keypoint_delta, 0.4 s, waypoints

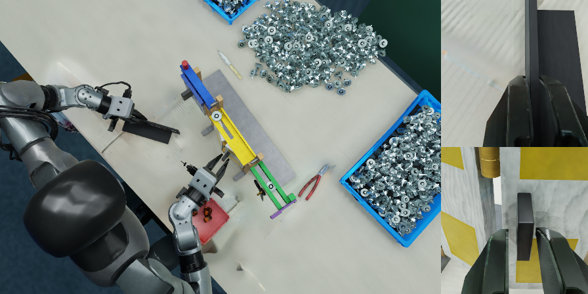R 7 901 114, 59 21 78, 80 1 -60, 14. L -217 974 234, 76 61 -23, -29 0 -96, 5. Camera 1013, 0 99 16, 100 0 0

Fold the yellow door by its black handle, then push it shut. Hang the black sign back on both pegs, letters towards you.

R500499501491500507510500493 L532452504494496481496496470
